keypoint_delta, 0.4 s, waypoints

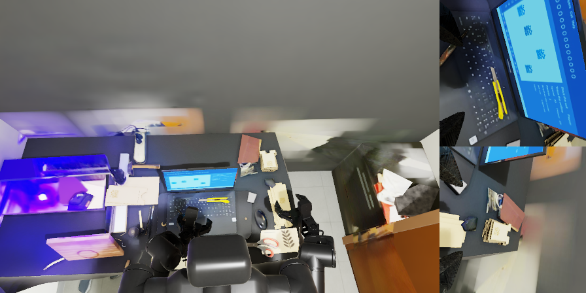R 310 1248 334, -25 56 79, 95 0 31, 95. L -106 1287 249, 12 79 60, 98 0 -21, 95. Camera 1467, 0 90 43, 100 0 0

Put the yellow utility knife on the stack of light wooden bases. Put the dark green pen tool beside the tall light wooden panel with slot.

R474512508525508494437504485 L499512502439503516521505477
